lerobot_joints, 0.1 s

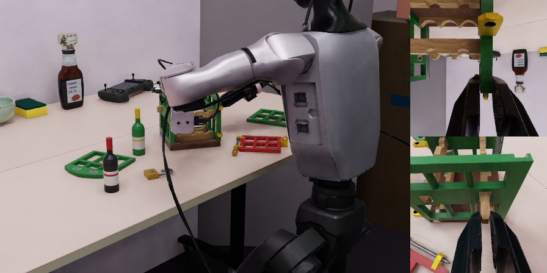R joints -37 -38 14 -3 21 40 48, 343 -70 82, 44 75 -49, 86 -50 -1, 8. L joints -47 72 -48 -24 97 -22 -20, 344 101 118, 76 -43 -49, 50 87 1, 10. Camera -585 954 466, 66 -68 -32, -72 -69 0
{"right_j1.pos": -37.1, "right_j2.pos": -37.7, "right_j3.pos": 13.5, "right_j4.pos": -3.0, "right_j5.pos": 20.8, "right_j6.pos": 40.0, "right_j7.pos": 48.2, "right_grip.pos": 10, "left_j1.pos": -47.2, "left_j2.pos": 71.9, "left_j3.pos": -48.2, "left_j4.pos": -23.8, "left_j5.pos": 96.9, "left_j6.pos": -21.6, "left_j7.pos": -19.7, "left_grip.pos": 12}

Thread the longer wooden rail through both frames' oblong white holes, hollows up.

{"right_j1.pos": -38.6, "right_j2.pos": -36.2, "right_j3.pos": 14.7, "right_j4.pos": -1.3, "right_j5.pos": 20.2, "right_j6.pos": 40.1, "right_j7.pos": 47.6, "right_grip.pos": 0, "left_j1.pos": -46.3, "left_j2.pos": 71.8, "left_j3.pos": -50.1, "left_j4.pos": -23.6, "left_j5.pos": 96.3, "left_j6.pos": -23.9, "left_j7.pos": -19.8, "left_grip.pos": 0}
